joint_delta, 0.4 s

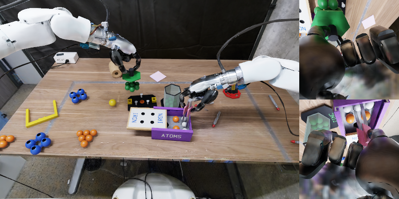R joints -14 -60 -56 -82 0 58 39, 434 -125 144, -39 33 -86, -65 -76 0, 19, tips -19 -146 239, -19 -177 240, -3 -138 146, 20 -138 142, 36 -148 131. L joints -11 59 71 -90 11 -30 -30, 562 109 235, -11 -13 -99, 77 -63 0, 17, tips -27 154 226, -29 180 227, -6 148 137, 11 154 131, 27 162 117. Camera 30 23 631, 68 1 -73, 1 -100 -1

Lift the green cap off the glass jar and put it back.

R504491502483514489510496i500499500 L500500500500500500500485t500500500i500500500r500500500
